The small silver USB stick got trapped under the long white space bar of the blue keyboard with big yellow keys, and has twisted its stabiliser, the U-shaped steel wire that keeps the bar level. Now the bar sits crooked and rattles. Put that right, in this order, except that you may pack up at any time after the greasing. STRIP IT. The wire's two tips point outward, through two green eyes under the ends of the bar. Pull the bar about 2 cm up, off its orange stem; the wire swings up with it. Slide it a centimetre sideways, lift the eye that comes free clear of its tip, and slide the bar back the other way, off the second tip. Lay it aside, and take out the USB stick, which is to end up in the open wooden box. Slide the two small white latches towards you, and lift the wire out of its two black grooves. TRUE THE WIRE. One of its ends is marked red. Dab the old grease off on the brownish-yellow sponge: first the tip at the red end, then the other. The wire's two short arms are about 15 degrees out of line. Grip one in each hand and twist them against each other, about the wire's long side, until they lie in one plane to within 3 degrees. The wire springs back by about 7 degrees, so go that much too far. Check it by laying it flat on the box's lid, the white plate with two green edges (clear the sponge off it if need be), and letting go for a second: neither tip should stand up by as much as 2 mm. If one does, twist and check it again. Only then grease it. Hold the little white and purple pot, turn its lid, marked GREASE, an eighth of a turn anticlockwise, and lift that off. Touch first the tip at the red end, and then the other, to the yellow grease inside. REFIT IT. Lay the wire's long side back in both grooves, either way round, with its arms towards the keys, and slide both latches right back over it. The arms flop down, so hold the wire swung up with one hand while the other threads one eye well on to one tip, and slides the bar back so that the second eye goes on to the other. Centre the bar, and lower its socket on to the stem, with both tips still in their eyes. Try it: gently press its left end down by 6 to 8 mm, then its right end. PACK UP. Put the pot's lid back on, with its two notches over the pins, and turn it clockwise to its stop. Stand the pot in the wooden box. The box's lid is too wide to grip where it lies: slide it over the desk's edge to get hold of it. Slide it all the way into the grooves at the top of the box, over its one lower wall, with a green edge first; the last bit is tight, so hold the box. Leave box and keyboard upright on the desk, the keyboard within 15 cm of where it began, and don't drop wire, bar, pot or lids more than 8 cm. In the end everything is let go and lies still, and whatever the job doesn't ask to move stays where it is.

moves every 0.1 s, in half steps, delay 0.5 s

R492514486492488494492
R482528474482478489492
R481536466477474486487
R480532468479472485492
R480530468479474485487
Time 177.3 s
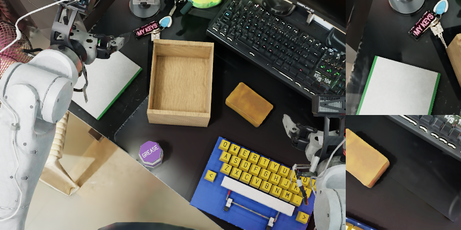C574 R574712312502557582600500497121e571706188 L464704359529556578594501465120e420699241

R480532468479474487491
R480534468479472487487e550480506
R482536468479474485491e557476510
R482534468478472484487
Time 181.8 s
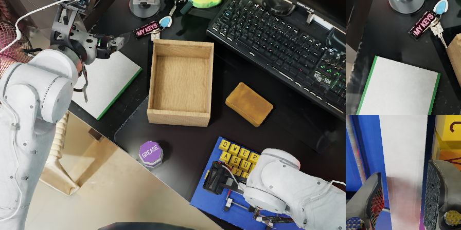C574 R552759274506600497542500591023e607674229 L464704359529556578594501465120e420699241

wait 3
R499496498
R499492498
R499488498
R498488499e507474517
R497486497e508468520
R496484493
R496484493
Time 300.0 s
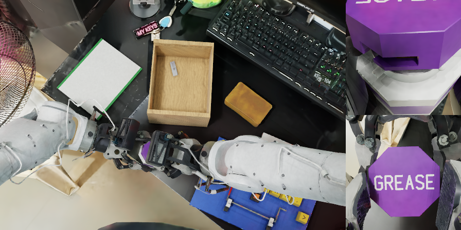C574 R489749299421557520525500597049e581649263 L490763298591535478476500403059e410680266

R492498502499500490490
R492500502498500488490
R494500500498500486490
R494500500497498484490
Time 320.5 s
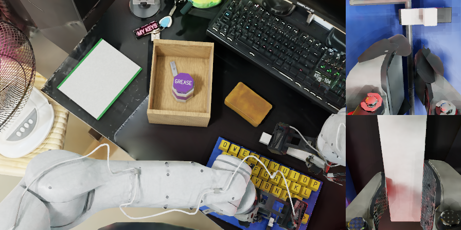C574 R588767297500600500542500591024e582631264 L553765263542589480458500409003e453679270

R497448497 L499504498
R486438488 L500504500508500498498
R472442471 L500504500517500493498
R473462473 L498502499513500494498
R467474468e507468488 L495502497515500493498
R459482462e507474489 L496504499522500491498
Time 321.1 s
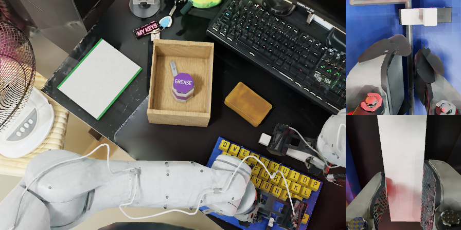C574 R587764297500600500541500591024e582629264 L553765263542589481458500409003e453679270

R456486457 L495504497520502492498
R467484468498502501490 L495502497515502493498
R474482475 L495504497513500494498
R478482482 L497504497509500495498
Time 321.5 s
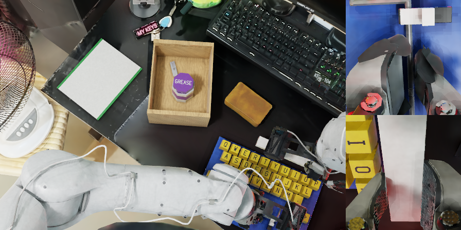C574 R583755292501600501542499591024e582618262 L553765263546588489459510409003e450680270

R482486482 L497504497508500498498
R486490488 L495504497506500498498
R488490489 L495504497504500499498
R491490490 L495504497504500499498
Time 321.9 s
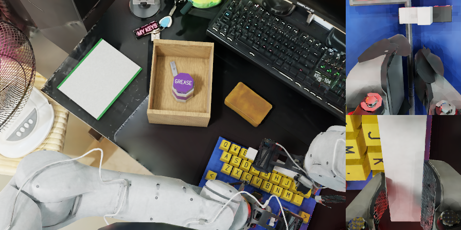C574 R576752284500600500543500590024e582614260 L553765264552586501460525412003e448681270

R491492490 L496504499504500499498
R489492493 L495504497504500499498
R492492494 L495504497
R497494497 L496504499515500495498
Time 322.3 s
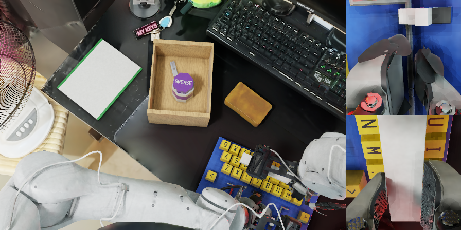C574 R572750281500600500543500590024e581611259 L554765264554584506461531413003e446682269

R500498500 L498502499530500489498
L495502497533500486498
L495502497531502486498
L498504499529502487498
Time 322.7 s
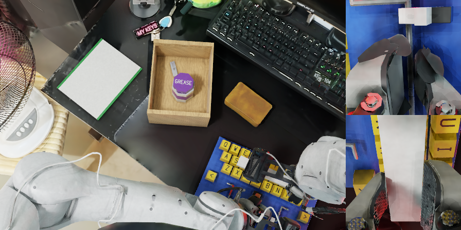C574 R570748279500600500543500591024e581610259 L554765264555583508462535414003e446682269

L497504497529500487498e497520478
L497504497517500493498e497516482
L497504497
L498504499
